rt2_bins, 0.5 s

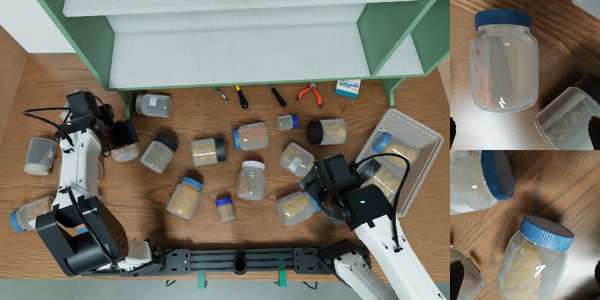R 174 -213 151, 29 -4 -96, -73 -66 -19, 92. L 343 361 146, 31 5 -95, 34 -94 7, 92. Camera 22 34 916, 35 1 -94, -1 -100 -2

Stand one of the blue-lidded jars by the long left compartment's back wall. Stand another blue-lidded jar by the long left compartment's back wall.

0 118 141 118 153 186 97 0 138 137 120 122 164 129 0
